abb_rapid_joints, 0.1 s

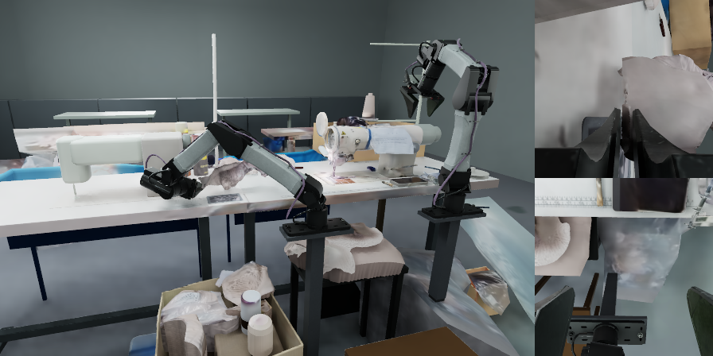R joints -11 86 112 -88 -5 -11, 274 -293 318, 48 0 -88, 3 -100 2, 86. L joints 58 149 110 -31 81 -3, 392 567 46, 87 -47 -15, -1 -33 94, 9. Camera -827 626 438, 92 -25 -29, -26 -97 0
T_ROB_R: MoveAbsJ [-10.7,85.6,111.6,-87.8,-5.0,-11.1], vmax, fine, tool0;
T_ROB_R: g_MoveTo 85.8;
T_ROB_L: MoveAbsJ [58.4,148.8,110.0,-31.2,80.6,-2.8], vmax, fine, tool0;
T_ROB_L: g_MoveTo 8.7;

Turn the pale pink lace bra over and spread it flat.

T_ROB_R: g_MoveTo 86.6;
T_ROB_L: g_MoveTo 0.0;
